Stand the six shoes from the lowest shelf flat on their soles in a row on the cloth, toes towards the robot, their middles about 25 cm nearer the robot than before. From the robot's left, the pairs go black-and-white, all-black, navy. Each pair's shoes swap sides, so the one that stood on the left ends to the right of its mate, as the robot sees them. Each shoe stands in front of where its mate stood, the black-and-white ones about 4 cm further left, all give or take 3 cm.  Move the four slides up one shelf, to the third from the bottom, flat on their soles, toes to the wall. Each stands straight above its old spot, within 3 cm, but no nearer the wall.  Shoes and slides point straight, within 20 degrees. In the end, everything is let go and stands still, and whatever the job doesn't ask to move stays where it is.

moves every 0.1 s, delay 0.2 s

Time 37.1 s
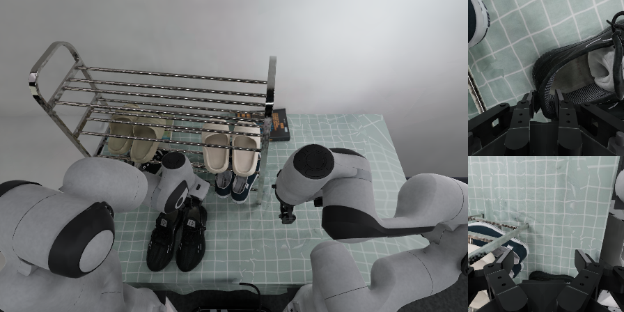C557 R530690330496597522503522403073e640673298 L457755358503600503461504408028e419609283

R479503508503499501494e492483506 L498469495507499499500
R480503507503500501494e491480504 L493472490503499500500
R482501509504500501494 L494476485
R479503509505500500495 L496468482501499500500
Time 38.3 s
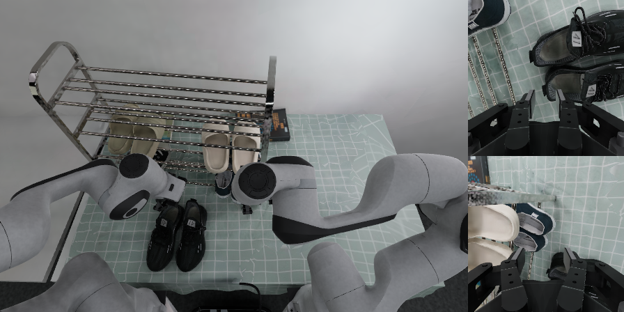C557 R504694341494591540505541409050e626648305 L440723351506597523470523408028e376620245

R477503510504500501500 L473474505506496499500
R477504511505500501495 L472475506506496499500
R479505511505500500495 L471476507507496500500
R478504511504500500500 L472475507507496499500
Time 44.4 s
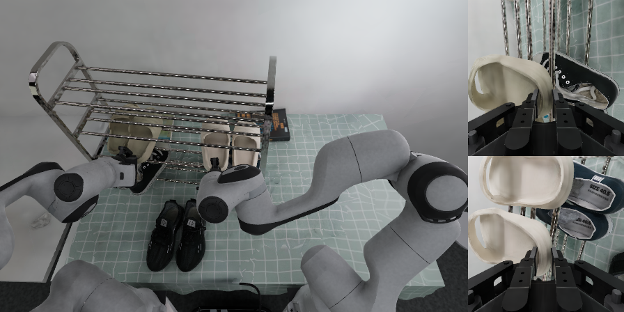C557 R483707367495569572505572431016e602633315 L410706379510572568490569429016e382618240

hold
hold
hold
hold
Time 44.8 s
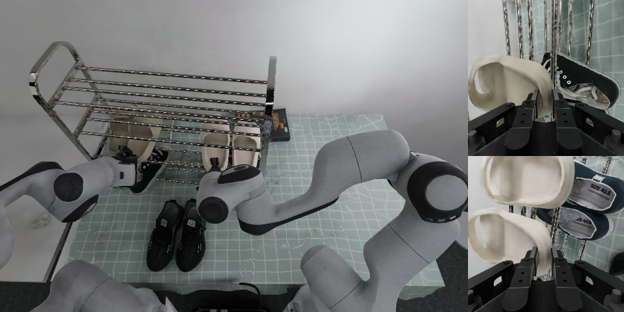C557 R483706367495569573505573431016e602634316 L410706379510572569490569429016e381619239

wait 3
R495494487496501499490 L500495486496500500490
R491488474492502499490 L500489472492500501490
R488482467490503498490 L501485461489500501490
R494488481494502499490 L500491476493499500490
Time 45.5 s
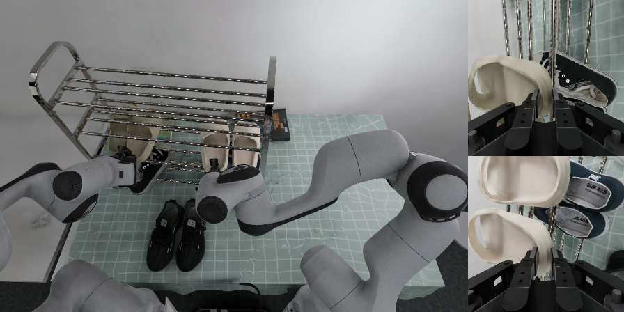C557 R481705362496573569504569427016e601634316 L409704374510576564490565425016e378624233

R496491483494502499490 L499492481493499501490
R495489477492502499490 L502490476491500501490
R490481467490502498490 L500483465490499501490
R493486480494501498490 L498488477495499501490e491530482
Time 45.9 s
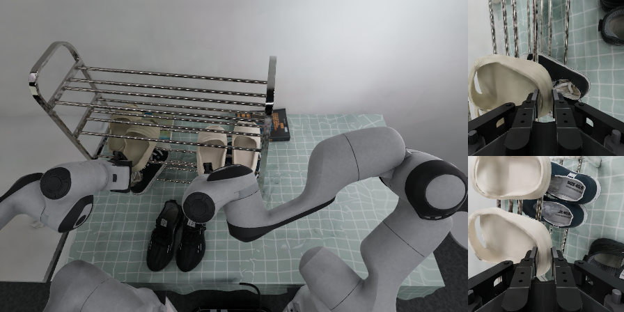C557 R478700353498580560502560420016e598633318 L409700363508583555490556418016e371640217

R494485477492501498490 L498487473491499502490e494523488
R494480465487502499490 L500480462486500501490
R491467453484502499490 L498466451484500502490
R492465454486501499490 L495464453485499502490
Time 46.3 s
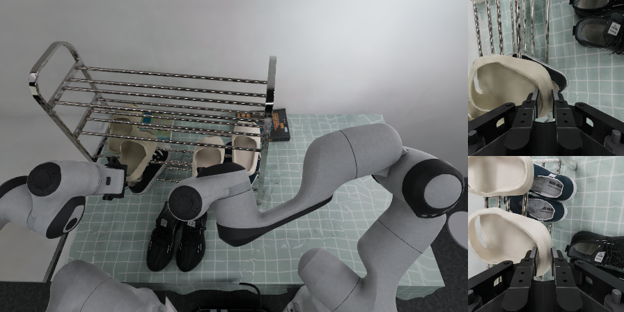C557 R475693341500588548501548412016e594631319 L409694350507590542489543410016e369651210

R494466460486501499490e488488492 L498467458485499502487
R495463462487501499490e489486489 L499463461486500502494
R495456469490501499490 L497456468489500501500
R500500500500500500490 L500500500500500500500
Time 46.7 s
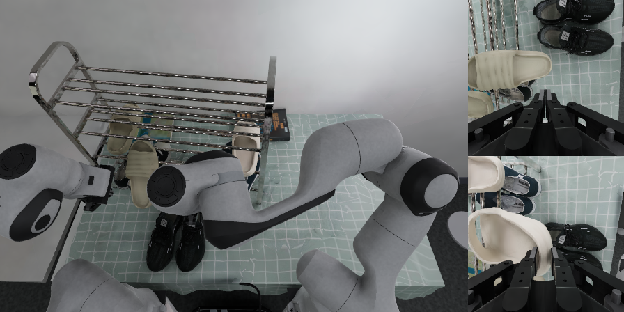C557 R471679324501596530499530404016e589630319 L407679331504597524489524404001e369655208

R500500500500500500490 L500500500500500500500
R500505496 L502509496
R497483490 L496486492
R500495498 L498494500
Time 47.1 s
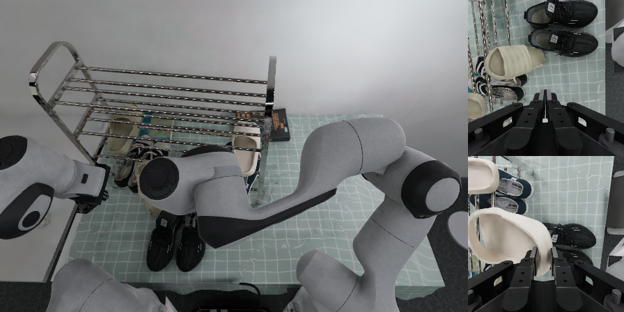C557 R471675321500597526499526403016e588628317 L407676328504598520488521403001e369653208

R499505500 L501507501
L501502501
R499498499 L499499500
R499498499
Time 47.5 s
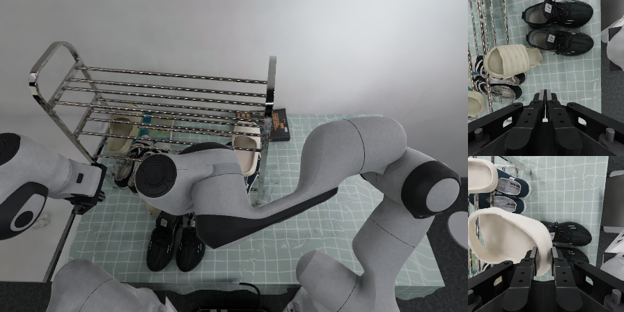C557 R471674321501596527499527404016e587627317 L406674328504598521488521403001e369653208

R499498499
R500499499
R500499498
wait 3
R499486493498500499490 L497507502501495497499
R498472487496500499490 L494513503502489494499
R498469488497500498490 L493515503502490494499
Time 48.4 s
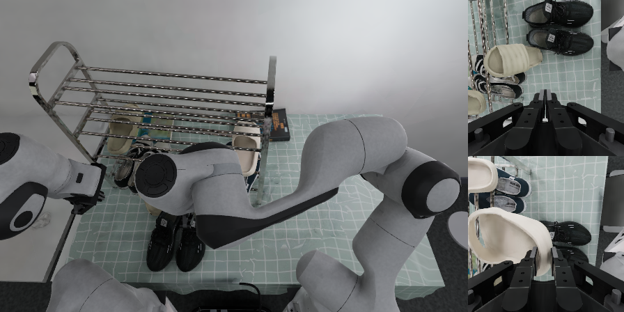C557 R471673319501597526499526403016e586627316 L406675328504598520492521403001e370654207

R498471491498500499490 L494514501502491495514
R498472494498500499490e493489487 L495512503502491495506
R499464494497500500490e493488485 L495514503502490494500
R500462497 L494515502502490493500
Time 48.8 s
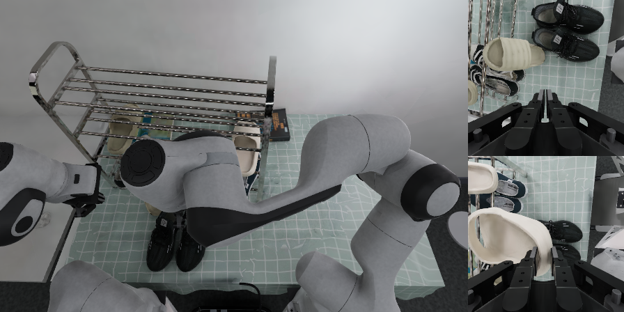C557 R469660315501598522499522402016e583623313 L404680329509597523509523403012e373657203

R500464500501500499490 L494514502502490493500e518505487
R500465503 L494514503501490493500e519503488
R500473514507500500490 L494517503501488492506
R502481526512500500490 L494520504501486491506
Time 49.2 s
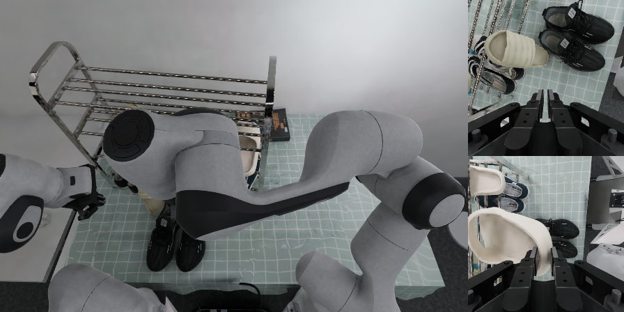C557 R470645315502598522499522402016e581620308 L401686330515595527526522406007e377660199

R503504531514500499490 L494519504501488491508
R503521526512500500490 L494516503501490493500
R501530523512499500490 L494512503501490493500e519499493
R502528524511499501490 L495513503501490493500e520498493
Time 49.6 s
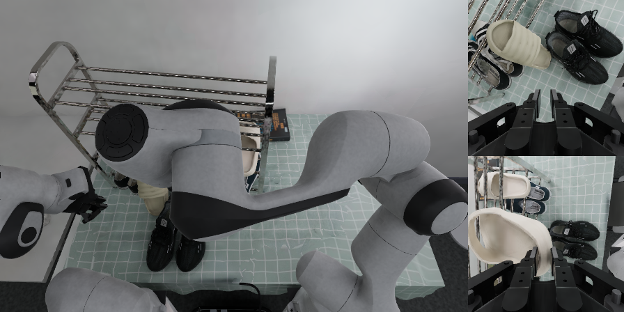C557 R471644326504592539499539408016e581619306 L399693331521593530545518412017e385661195

R502523526510500501490 L494515502501490493500
R501524526510500501490 L494515502500491493500
R502524527509500500490 L495514503500491492506
R502522529509500500490 L495513504500490492506
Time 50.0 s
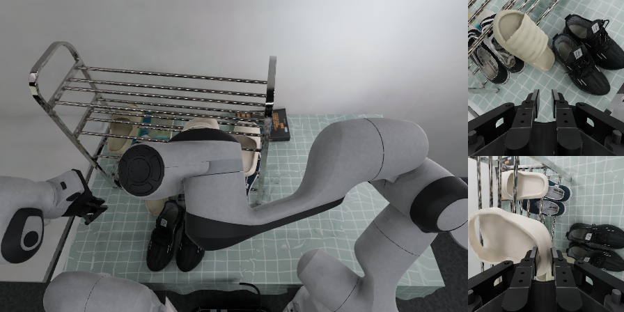C557 R472655336504585552500552415016e587621308 L397699332525591533559512420017e391661193

R502519530509500501490 L494514504500490493500
R502517531508499501490 L494516503500491493500
R502515531507499501490 L494516504500491492500
R502512531506499501490 L495515504500491492500
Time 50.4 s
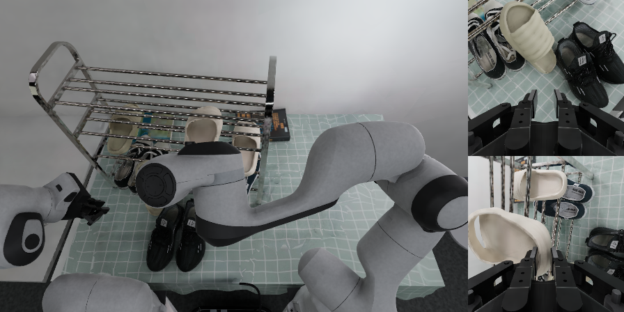C557 R474663348504578563500563422016e590623309 L395705333531588536571504429023e394659192

R501513530506499500490 L495516504500490492507
R502514530506500500490 L494517504499490492507
R501512527505500500490 L494515504500492493500
R501519522504499500490 L495518505499491492500
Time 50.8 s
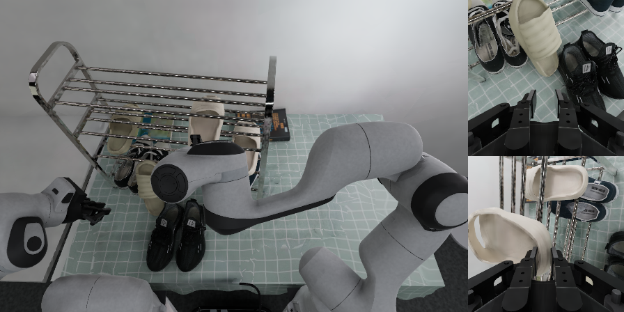C557 R476669361504572569500569428016e593624310 L393711334536585539580493440030e396656193

R500526518505499500490 L495522507499488489500
R500521511503500500490 L497518505499492493500
R499507504 L499520507500493493506e488490508
R498494500 L501523509499491491506e478494510
